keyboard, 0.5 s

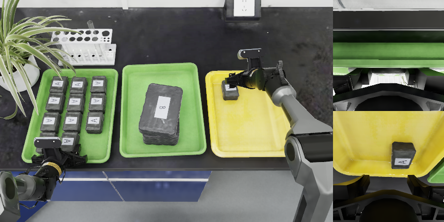R 262 804 560, -5 82 57, -100 0 -9, 81. L -327 866 332, 1 66 75, -100 1 1, 53. Camera 896, -1 88 48, 100 1 0

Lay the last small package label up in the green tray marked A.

R> a33 f13 s20 L> w1 z15
